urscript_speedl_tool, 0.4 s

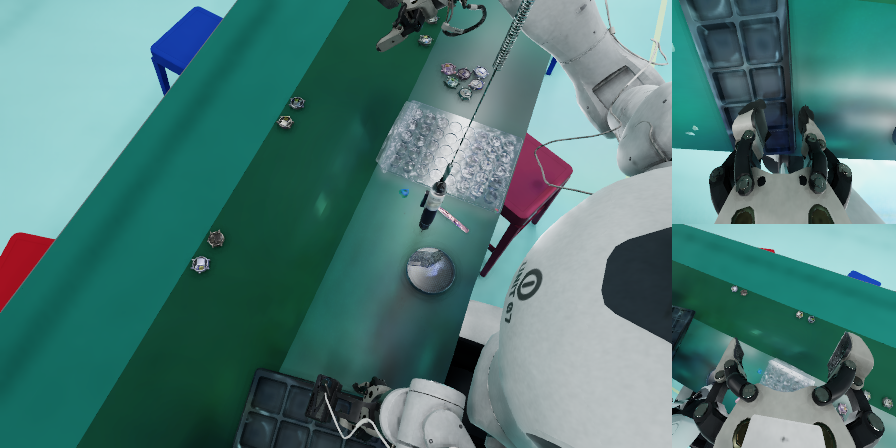R 71 582 656, -83 56 0, 1 0 100, 120. L 35 872 18, -38 92 12, 31 0 95, 40. Camera 962, 0 92 40, 100 0 0

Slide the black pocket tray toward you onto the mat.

speedl(in_tool([0.000, 0.000, 0.000, 0.00, 0.00, 0.00]), a=5) # right
rq_move(0) # right
speedl(in_tool([-0.051, 0.024, 0.029, 0.02, 0.02, -0.07]), a=5) # left
rq_move(171) # left
